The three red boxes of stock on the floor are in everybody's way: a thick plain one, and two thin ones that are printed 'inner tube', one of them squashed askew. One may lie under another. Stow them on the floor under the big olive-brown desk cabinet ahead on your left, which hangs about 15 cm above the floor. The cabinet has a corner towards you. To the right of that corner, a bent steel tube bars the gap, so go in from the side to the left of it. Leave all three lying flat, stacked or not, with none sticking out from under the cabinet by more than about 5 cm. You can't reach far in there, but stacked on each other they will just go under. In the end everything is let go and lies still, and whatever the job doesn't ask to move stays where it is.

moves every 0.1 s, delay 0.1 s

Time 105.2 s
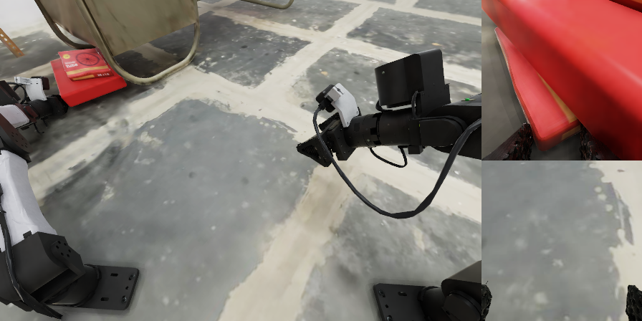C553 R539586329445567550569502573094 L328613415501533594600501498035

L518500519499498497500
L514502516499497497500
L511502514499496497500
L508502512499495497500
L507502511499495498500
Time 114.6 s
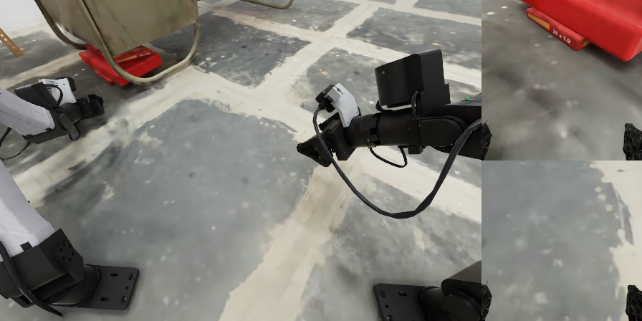C553 R539586329445567550569502573094 L362605397485533593598494518093

L475455484510495507500
L475455484510495507500
L476456487510495507500
L477458489509495507500
L478460490509495507500
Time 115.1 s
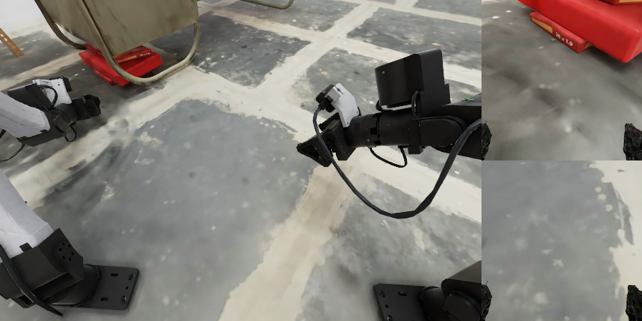C553 R539586329445567550569502573094 L362603395485531594598494517093

L478461490509495507500
L478461490509495507500
L477461491508495507500
L477461491508495507500
L477461491508495507500
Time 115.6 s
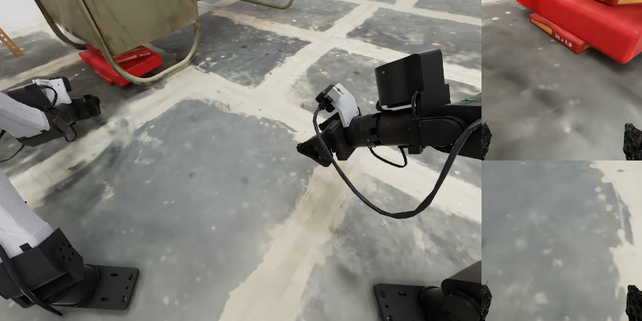C553 R539586329445567550569502573094 L362603395486531594598494517093

L477462491508494507500
L477461491508494507500
L477461491508494507500
L477461490508494507500
L477462490508494507500
L477462491508494507500
L477462491508494507500
L500500500500500500500
hold
L495498498
L490498496
L485497494500496501500
L486498495500497501500
L487498495500497501500
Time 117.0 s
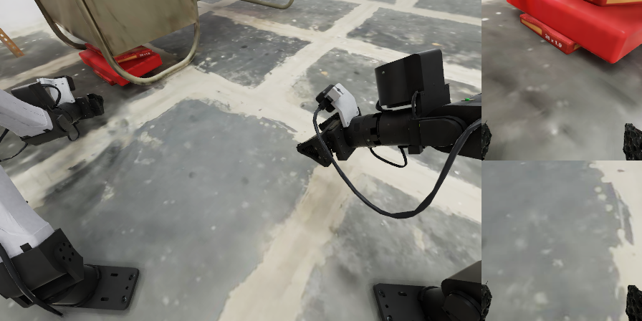C553 R539586329445567550569502573094 L365603396488531594599494514093

L487497495500497501500
L487497495501497501500
L487497495501497501500
L487497496501497501500
L487497496501497501500
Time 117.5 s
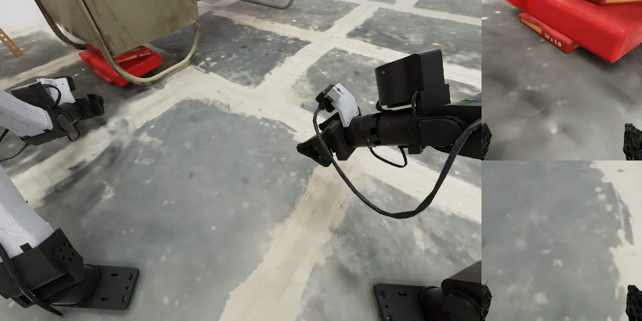C553 R539586329445567550569502573094 L365603396488531594599494514093

L487497496501497501500
L487496495501496501500
L487496496501496501500
L486496495501496501500
L485496495501496501500
